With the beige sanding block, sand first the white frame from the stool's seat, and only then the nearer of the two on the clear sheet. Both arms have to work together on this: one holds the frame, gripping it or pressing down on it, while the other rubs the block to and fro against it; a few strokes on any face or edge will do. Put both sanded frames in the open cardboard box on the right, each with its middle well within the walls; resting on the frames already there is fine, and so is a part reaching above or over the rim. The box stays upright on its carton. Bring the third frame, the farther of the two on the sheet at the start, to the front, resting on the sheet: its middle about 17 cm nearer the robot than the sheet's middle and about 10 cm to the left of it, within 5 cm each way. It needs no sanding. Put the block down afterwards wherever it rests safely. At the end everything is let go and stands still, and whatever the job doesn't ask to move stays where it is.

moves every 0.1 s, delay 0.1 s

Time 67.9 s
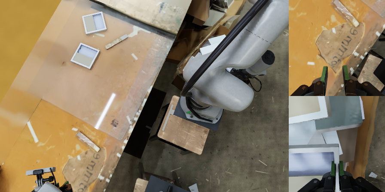C577 R639794348499600500574501433009e605628361 L419695213496598519598500518032e534593201

R503521503
R503522503
R503522503
R502521503
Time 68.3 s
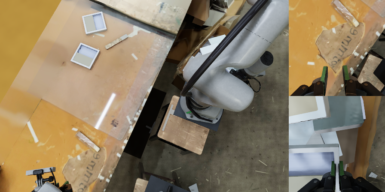C577 R639796348499600500574501433009e606630362 L419695213496598519598500518032e534593201

R502521503
R502521504
R502521504
R502523503
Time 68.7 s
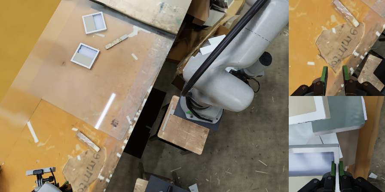C577 R639799348499600500574500433009e606633363 L419695213496598519598500518032e534593201

R501525501
R501526501
R500500500500500500491
R500500500
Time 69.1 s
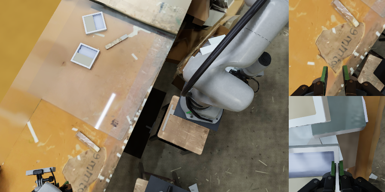C577 R639800348500600500574500433009e606634363 L419695213496598519598500518032e534593201

hold
hold
hold
R500500500500500500523
R500500500500500500523
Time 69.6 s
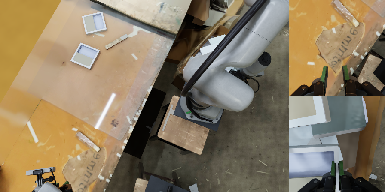C577 R639800348500600500574500433009e606634363 L419695213496598519598500518032e534593201

R500500500500500500522
R499500500500501500514
R499491500501501501505
R499482501
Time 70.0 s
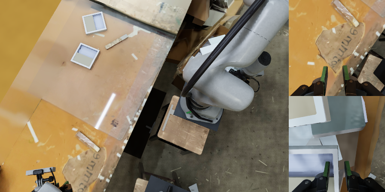C577 R639800348500600499574499433032e606634364 L419695213496598519598500518032e534593201

R500467501
R500455502
R499438505501499500500
R498424507501498499500
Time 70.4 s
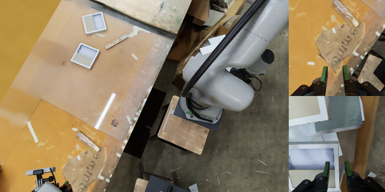C577 R639792349499600499574500433032e603626361 L419695213496598519598500518032e534593201

R494417518501494499500
R489415527501491499500e434425464
R476421546501486500500
R464430560501481501500
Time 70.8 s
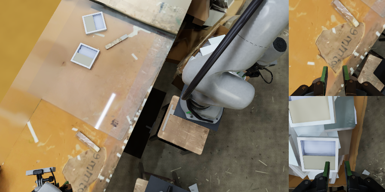C577 R641771354501600498579499438032e591608353 L419695213496598519598500518032e534593201

R454443570501477501500
R451454574501475501500
R449461572502475501500
R449465569501475500500
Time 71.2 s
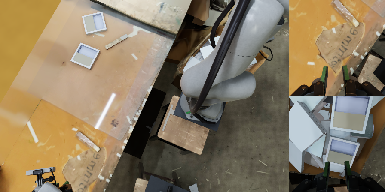C577 R628756372500600499590499456032e573596345 L419695213496598519598500518032e534593201

R448466566501474500500
R446466565501474500500
R443467565502474500500
R442468566502473499500
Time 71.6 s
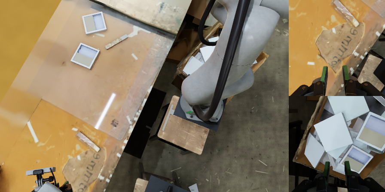C577 R606746393499600498599501486032e564591337 L419695213496598519598500518032e534593201

R441470565502473499500
R439472565501472499500
R435475563501472499500
R433478563500472498500
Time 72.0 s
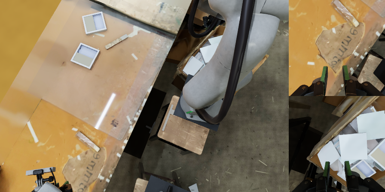C577 R584738409498600500599502514032e559589333 L419695213496598519598500518032e534593201

R430481560500471498500
R429484558500470498500
R429489556500469497500
R428494555500469497500
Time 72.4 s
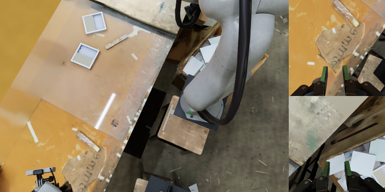C577 R559732422497600500591503541032e554590334 L419695213496598519598500518032e534593201

R425498552500469496500
R423500551500468496500
R420503548500468497500
R418504546500468497500
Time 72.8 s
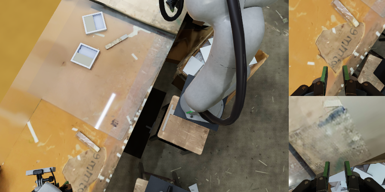C577 R533729432498600500575502566032e546593338 L419695213496598519598500518032e534593201

R415506543500469497500
R413507540500469497500
R411508536500470497500
R410509532500470497500
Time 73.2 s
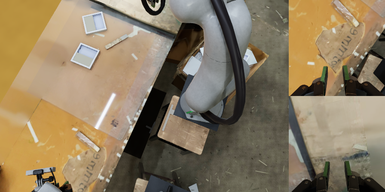C577 R506728438498600500552501586032e536598343 L419695213496598519598500518032e534593201

R408510527500470498500
R407510523500471498500
R406510517500471498500
R405510513500472498500
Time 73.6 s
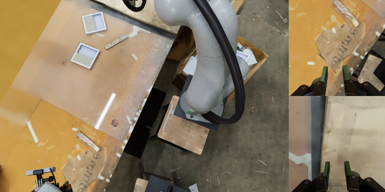C577 R482728440499600500529501596032e528604347 L419695213496598519598500518032e534593201

R406511508500472498500
R406511505501473499500
R414512503501475499500
R420512501501477499500
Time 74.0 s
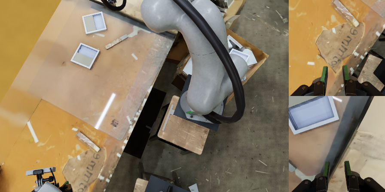C577 R451729436499600499499501600032e517614349 L419695213496598519598500518032e534593201

R433513501500481499500
R442513502500483499500
R456515505500487499500
R467517507501490499500
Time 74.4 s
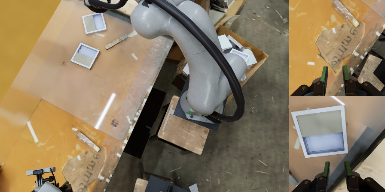C577 R431730431500600499481501598032e510622350 L419695213496598519598500518032e534593201

R479521509501493500500
R488523510500495500500
R493519510500497500500
R494514511
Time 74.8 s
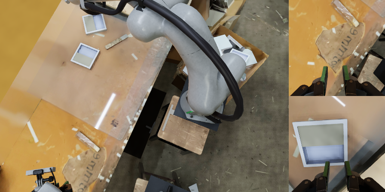C577 R426733430501600499476501597032e506627351 L419695213496598519598500518032e534593201

R495509510
R495507510
R496506510
R496507509
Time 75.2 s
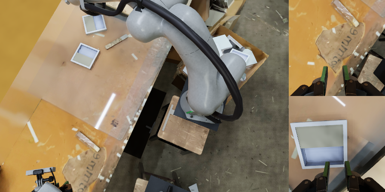C577 R426735431501600500476501597032e506629352 L419695213496598519598500518032e534593201

R496507508
R497505505
R497502503
R498500501
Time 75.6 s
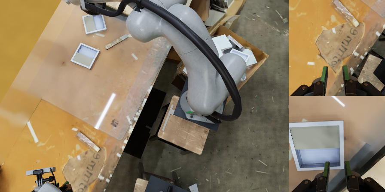C577 R425737433500600500475500597032e506631353 L419695213496598519598500518032e534593201

R499498499
R500498498
R501498498
R501499498
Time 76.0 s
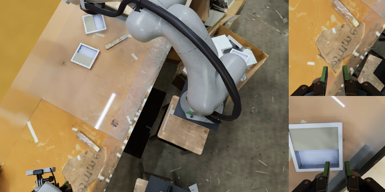C577 R424737433500600500475500597032e505632353 L419695213496598519598500518032e534593201

R502499499
R502499499
R502499499
R502499499
R502499499
R501499499
R502499499
R501499499
R501499499
R501499499
R501499499
R505509504
R508518509
R508524509
R504528510
R499529508
R495527507
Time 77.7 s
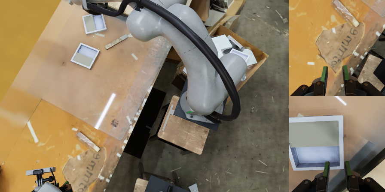C577 R428741434502600498475502597032e506633355 L419695213496598519598500518032e534593201

R492524508502499502500
R492522508503499502500
R491517509503499502500
R490514509503499503500
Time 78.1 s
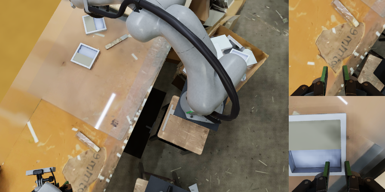C577 R429746434503600498475503597032e505636355 L419695213496598519598500518032e534593201

R491513509503499502500
R491514508502499502500
R491514508502499502468
R491514508502500502468
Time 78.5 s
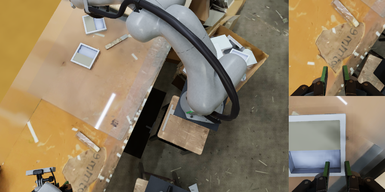C577 R429746434503600498474503597032e505636355 L419695213496598519598500518032e534593201

R491514508502500502471
R492515507502500502480
R492514507502500502490
R492514506
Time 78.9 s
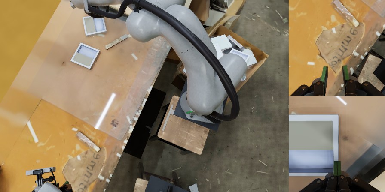C577 R428746434502600498474502597001e505636355 L419695213496598519598500518032e534593201

R492514506
R493514506
R493514506
R493514506
R497506503
R501497499
R499494498
R499490496501502502500
R497489495501502501532
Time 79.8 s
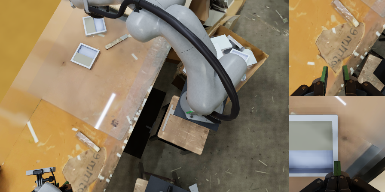C577 R428746435502600499474502597000e505636355 L419695213496598519598500518032e534593201

R496489495501503501532
R497491494501503501529
R498494495501503501520
R500495496501503501511
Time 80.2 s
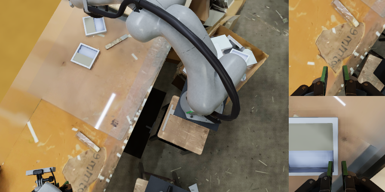C577 R427744434501600499474501597025e505635355 L419695213496598519598500518032e534593201

R501496497501503501500
R501496497501503501500
R500496498501503501500
R500496498
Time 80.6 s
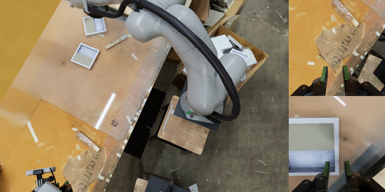C577 R427744434501600499475501597032e505634354 L419695213496598519598500518032e534593201

R499497498
R499498498
hold
hold
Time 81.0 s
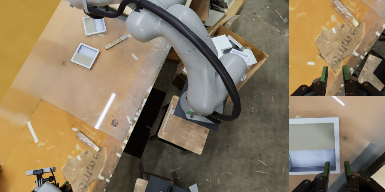C577 R427743433501600500477500597032e505632354 L419695213496598519598500518032e534593201

hold
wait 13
R498506501
R497511502
R497515502
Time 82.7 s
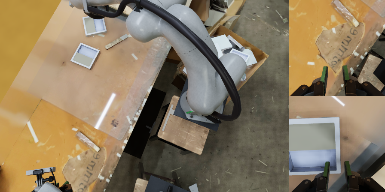C577 R427743433500600500478500597032e505632353 L419695213496598519598500518032e534593201

R497518502
R497518503
R496516503
R496511503
